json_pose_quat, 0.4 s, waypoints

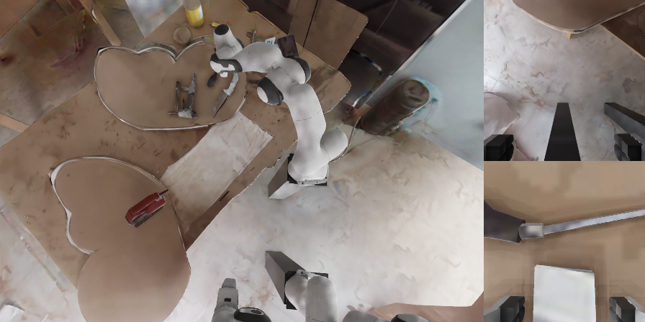R 451 -871 90, -3 -5 -100, -8 -100 5, 65. L 331 302 305, -1 -1 -100, 0 -100 1, 78. Camera 304 2 1289, 2 -25 -97, -100 -7 0
{"right": {"position": [0.451, -0.871, 0.090], "rotation": [0.025, 0.999, -0.039, -0.014], "gripper": 0.065}, "left": {"position": [0.331, 0.302, 0.305], "rotation": [0.005, 1.000, 0.002, -0.005], "gripper": 0.078}}

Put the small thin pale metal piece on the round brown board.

{"right": {"position": [0.450, -0.869, 0.177], "rotation": [0.023, 0.999, -0.039, -0.015], "gripper": 0.078}}
